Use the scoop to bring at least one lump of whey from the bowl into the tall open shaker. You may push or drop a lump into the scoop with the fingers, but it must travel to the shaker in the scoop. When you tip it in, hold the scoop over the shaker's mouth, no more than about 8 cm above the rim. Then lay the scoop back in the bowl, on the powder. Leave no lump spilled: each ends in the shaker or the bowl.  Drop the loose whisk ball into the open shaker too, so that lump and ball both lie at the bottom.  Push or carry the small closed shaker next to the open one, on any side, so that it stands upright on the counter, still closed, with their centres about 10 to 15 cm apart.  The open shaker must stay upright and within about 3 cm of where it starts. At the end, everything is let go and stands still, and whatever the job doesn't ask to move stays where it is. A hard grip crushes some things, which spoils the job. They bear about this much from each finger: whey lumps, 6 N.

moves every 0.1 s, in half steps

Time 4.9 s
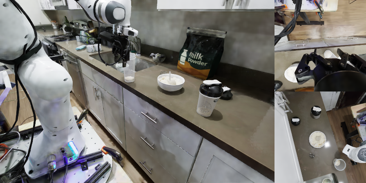C531 R474571445490599502438492578087e422462349

R521506493500484496494
R544510488501466493494
R565516482501452488489
R580518480501446488494
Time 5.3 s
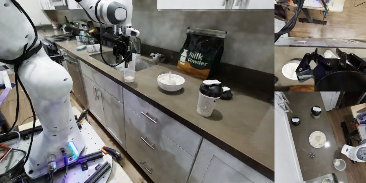C531 R479572443492600501427494569077e423462349

R585520482501442486489
R586520484501442486494
R587518486501440486489
R586518484501440486494
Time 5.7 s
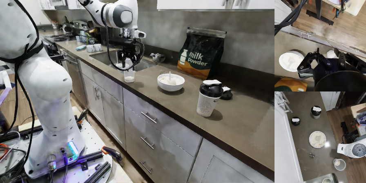C531 R489575440498600500411498546065e426462351

R587516486501440486489
R587516486501440486494
R587516486501440486493
R587516486501438486500
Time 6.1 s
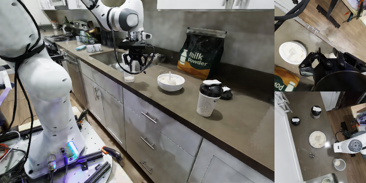C531 R500578437503600500402503519055e430462353

R587516486501438484500
R587516486501440484500
R586516484501440484500
R585516485501440486500
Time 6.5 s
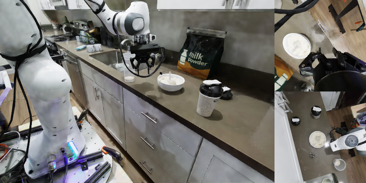C531 R511581435509600503401509491054e433462355

R586516484501438486500
R586514484501440484500
R566510488500456487500
R561508491500470491500
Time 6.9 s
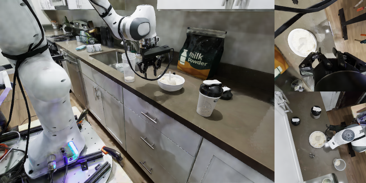C531 R521583431513599506407514467054e437463356

R555506493501480493500
R557504497501486493500
R555504498502490495500
R552504500502492495500
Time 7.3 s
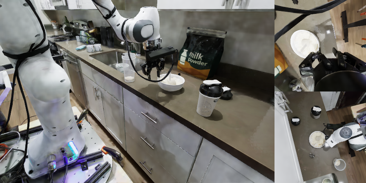C531 R526585430514599506409515461054e439463358

R546502501502492495500
R542500503503494496500
R539500502503494496500
R539500502503494496500
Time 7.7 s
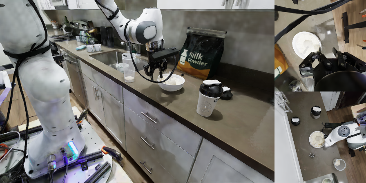C531 R529586429515599506410516460054e441463359

R538500503503494496500
R531498506
R524496508
R521496509
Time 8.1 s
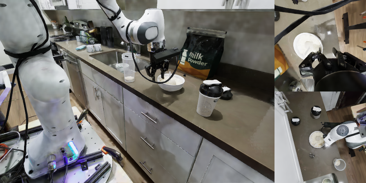C531 R531586428515599506410516459054e442464359

R520494508
R518494509
R518494509
R517494507
R517496507
R517496507
R517496507
R517496507
R517494507
R514496506
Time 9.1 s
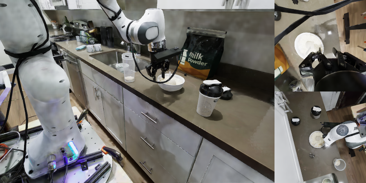C531 R533586429516599507411517458054e442464360

R512498505
R507498505
R506498503
R505498504
R505498504
R505498504
R505498504
R505498504
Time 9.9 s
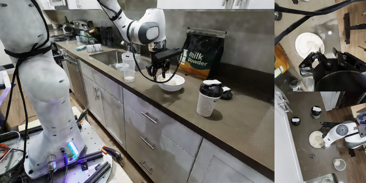C531 R533586429516598507411517458054e443464360

R504498503
hold
hold
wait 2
R499518498
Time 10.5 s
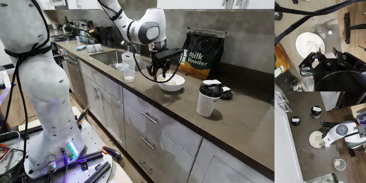C531 R534585429516598508411518458054e443464360

R497534499
R495544498500498500500
R492540497
R491536496
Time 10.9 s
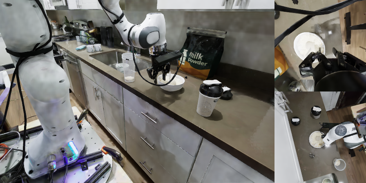C531 R534590430516598508411518457054e445465362

R490528494
R490524494
R490524494
R490518494
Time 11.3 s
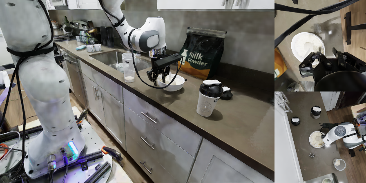C531 R534594430516598508411518457054e447466364

R490518494
R490518494
R490518494
R490514494
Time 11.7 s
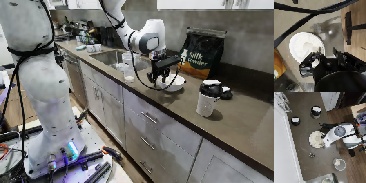C531 R534596430516598508411518457054e448466365

R490510494
R490504494
R488502495
R491500496
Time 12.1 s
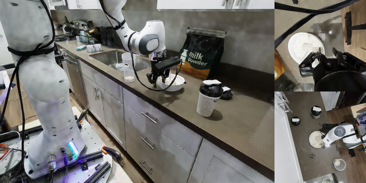C531 R534597429516598508411518457054e448466365

R491500496
R491500496
R491500496
R491500496
R491500496
R491498496
R491498496
R492498497
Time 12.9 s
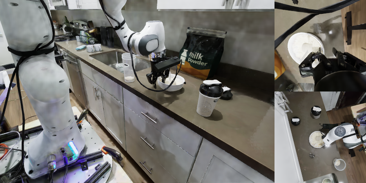C531 R534597429516598508411518457054e448466365

R492496497
R492496497
R495504498
R495514498
R501514502
R505512504
R511512508
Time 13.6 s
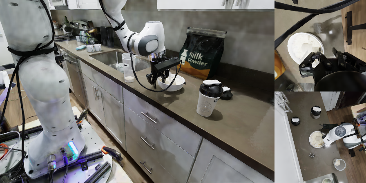C531 R534598429516598508412518457054e449466365

R515512510
R521512514
R526510516
R530510518
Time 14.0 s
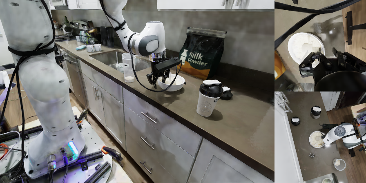C531 R535598430517598509412519457054e449467366

R533510519
R533510519
R533510519
R529512516
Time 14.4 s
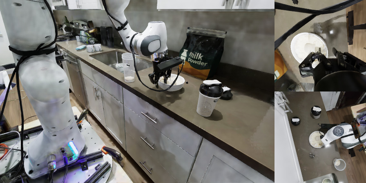C531 R538598431517598509412519457054e451468367

R526512516
R521508514
R517502511
R507470505
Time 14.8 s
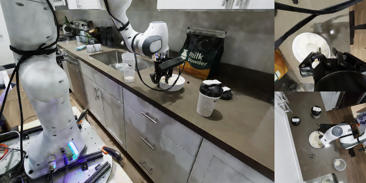C531 R540598432518598509412520457054e451468368

R498438501
R496398505492498511500
R496366505491498516500
R501352511489498522500
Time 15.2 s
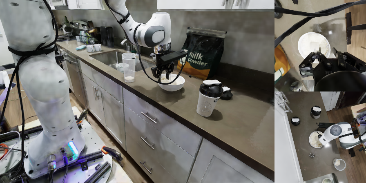C531 R540587433514599507411515457054e449467365

R505356518489500522500
R528394528489500522500
R550432539488500520500
R559484543489500517494
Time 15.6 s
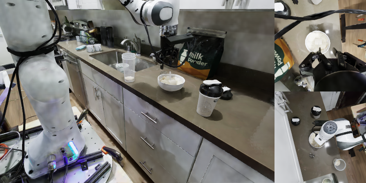C531 R543570436506600504410507456053e448466365

R565524545490500515494
R547536534492500511495
R531544524494500510487
R516540514495500507487
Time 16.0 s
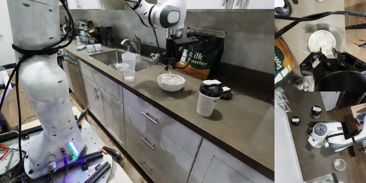C531 R549575440502600502410502456044e456471371

R509532509497500506487
R506526508497500504495
R507522510
R508516511
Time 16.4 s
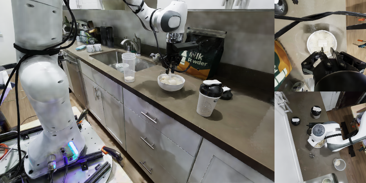C531 R549580439500600500410500455034e458472373

R508516511
R507516510
R507516510
R506518508
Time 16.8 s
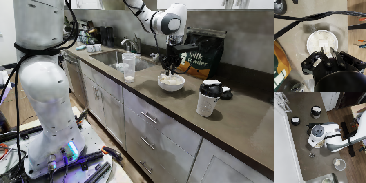C531 R550583440500600500411500455034e459473374

R505514509
R504508507
R502504508
R501500506
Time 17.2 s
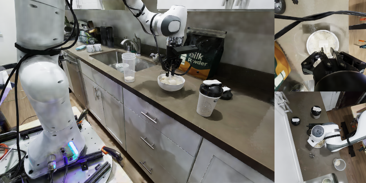C531 R550584440500600500411500455034e460473374

R501500506
R503500505
R503500505
R503500505
R501500506
R501500506
R501500506
R503500505
R503500505
R503500505
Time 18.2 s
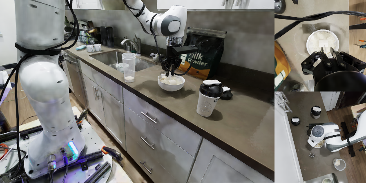C531 R550584440500600500411500455034e460473374

R504498503500502500465
R504498503500502500465
R504498503500502500467
R504498503500502500477
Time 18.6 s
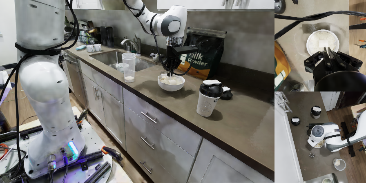C531 R550584440500600500411500455008e460473374

R503498505500502500487
R503498505
R502498504
R502500504
R504500503
R504500503
R504500503
R504498503
R505486504498502501496
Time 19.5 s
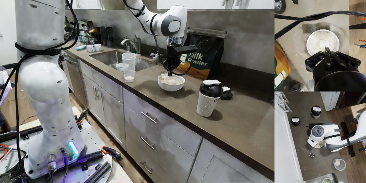C531 R550584440500600501411500455003e460474374

R505476504497502504496
R507456505494502510496
R506442503491502516496
R504424503489502522496
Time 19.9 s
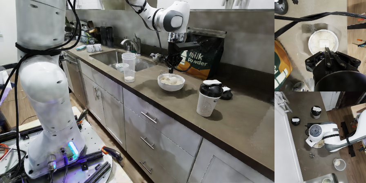C531 R551578441497600499410497456003e461474375

R501416502486500525496
R491412496486500525496
R482412491487500523496
R485438492491498516496
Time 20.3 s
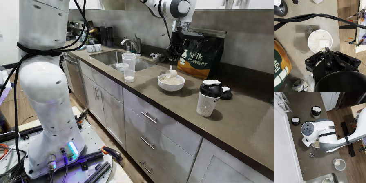C531 R550566441487599494411486457003e463476376

R490464494492498511496
R493484495495498507496
R494496494495500507496
R494498494497500506496
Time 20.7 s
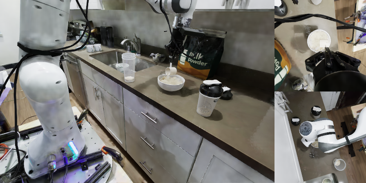C531 R549563441485599493411484457003e464476376

R494496494497500506496
R494494494496498505496
R494492492496498505496
R492492493496498505496
R494490492496498505496
R494492492496498505496
R494492492496498505496
R494492492496498505496
R493492490496498505496
R461468516
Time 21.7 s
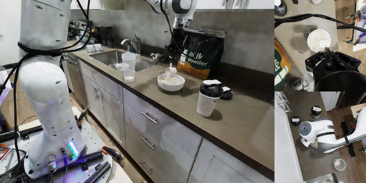C531 R549564441484599493411483457003e464476377

R431446541
R414432555
R406426554
R410428548494504501496
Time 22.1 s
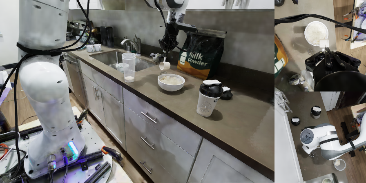C531 R540557451484598494413483454003e461475377

R433446524494506501496
R437452522494506501496
R435454523494506501496
R426448532494506501496
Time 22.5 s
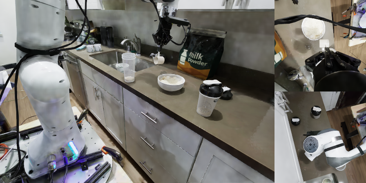C531 R532551457484598494413483454003e458474377

R438456524494506501496
R434454526494504501496
R433452527494504501496
R425448533494506501496
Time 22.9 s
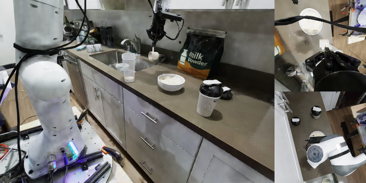C531 R523546463484599494413483454003e455473378

R440456523494506501496
R436458525494506501496
R434458528494506501496
R426456535494506501496
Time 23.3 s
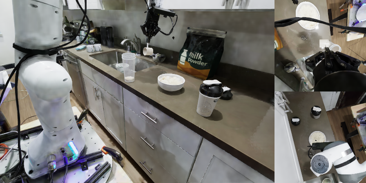C531 R515541470484599494413483454003e453473379

R438462524493504499496
R435464527493504499496
R434466530493506499496
R427466537493506499496
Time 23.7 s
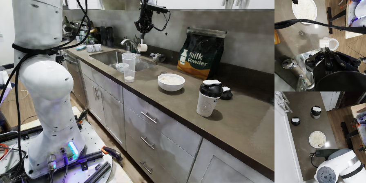C531 R506537477484599495413483454003e451472380

R442472526493506499496
R442480510498506488496
R445490495504506478496
R446496479512506462496
